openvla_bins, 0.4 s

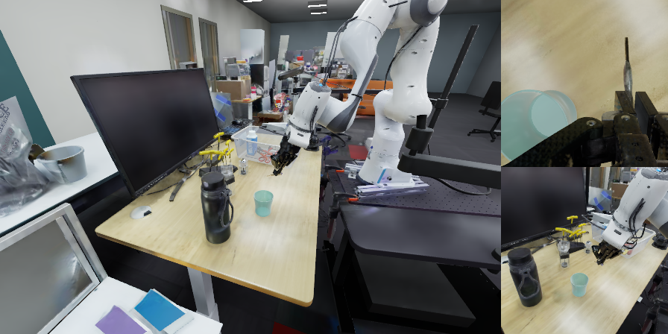R 106 20 797, -31 77 56, 78 -14 61, 8. Camera 531, 0 -88 -47

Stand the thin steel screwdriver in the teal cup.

116 124 93 82 159 112 1
